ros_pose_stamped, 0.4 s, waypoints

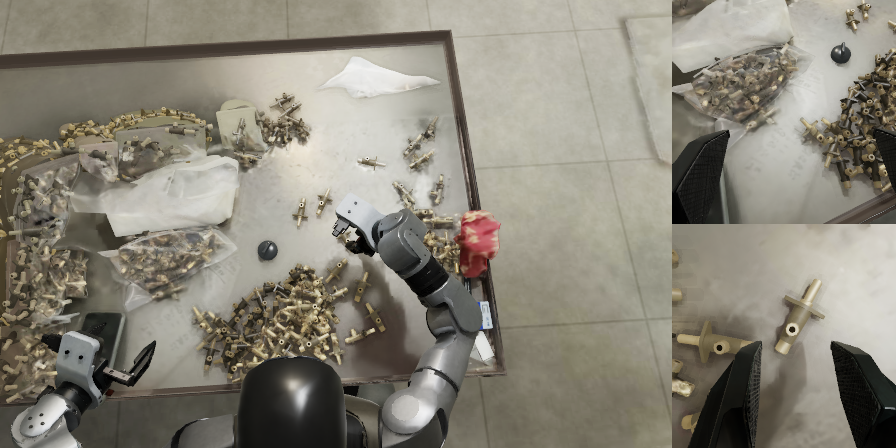R 335 -92 52, 21 43 -88, 78 -61 -10, 37. L 161 272 206, 73 -33 -60, -39 -92 3, 82. Camera 61 -49 985, 31 -1 -95, -7 -100 -1
right_pose: {position: {x: 0.3350, y: -0.0922, z: 0.0524}, orientation: {x: -0.877, y: -0.414, z: -0.194, w: 0.151}}
right_gripper: {position: 0.0372}
left_pose: {position: {x: 0.1614, y: 0.2718, z: 0.2055}, orientation: {x: 0.879, y: -0.170, z: 0.434, w: 0.101}}
left_gripper: {position: 0.0822}

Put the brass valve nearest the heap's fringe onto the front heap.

right_pose: {position: {x: 0.3379, y: -0.0805, z: 0.0157}, orientation: {x: -0.899, y: -0.364, z: -0.196, w: 0.145}}
right_gripper: {position: 0.0364}
left_pose: {position: {x: 0.1614, y: 0.2719, z: 0.2056}, orientation: {x: 0.879, y: -0.170, z: 0.434, w: 0.101}}
